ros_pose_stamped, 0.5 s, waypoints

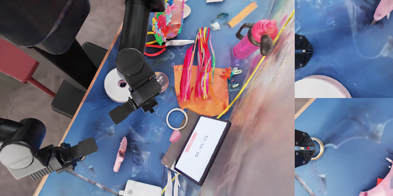R 77 -353 29, 0 0 -100, 74 -68 0, 5. L 235 -67 15, 0 -1 -100, -86 51 0, 4. Camera 296 -177 875, -8 16 -98, 91 42 0
right_pose: {position: {x: 0.0770, y: -0.3533, z: 0.0290}, orientation: {x: -0.916, y: -0.402, z: 0.001, w: 0.002}}
right_gripper: {position: 0.0047}
left_pose: {position: {x: 0.2347, y: -0.0668, z: 0.0155}, orientation: {x: 0.497, y: -0.868, z: 0.003, w: 0.001}}
left_gripper: {position: 0.0040}

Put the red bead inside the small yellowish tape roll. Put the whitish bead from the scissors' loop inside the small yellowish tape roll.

right_pose: {position: {x: 0.0749, y: -0.3561, z: 0.0204}, orientation: {x: -0.916, y: -0.402, z: 0.001, w: 0.002}}
right_gripper: {position: 0.0000}
left_pose: {position: {x: 0.2339, y: -0.0671, z: 0.0158}, orientation: {x: 0.497, y: -0.867, z: 0.003, w: 0.001}}
left_gripper: {position: 0.0150}
